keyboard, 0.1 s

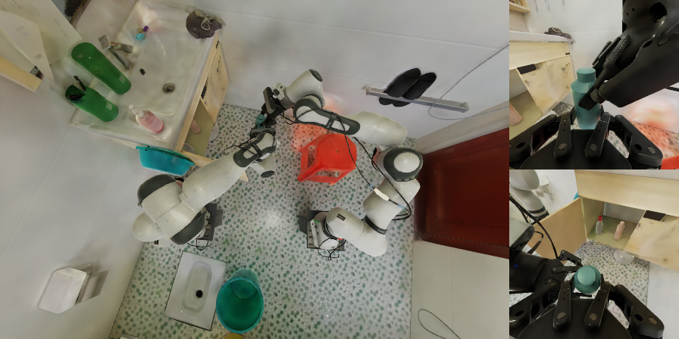R 8 818 473, -64 76 -12, -18 0 98, 51. L 7 865 471, -8 37 92, 100 2 8, 51. Camera 1550, -3 97 23, 100 3 0

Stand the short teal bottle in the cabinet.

R> x40 L> x40
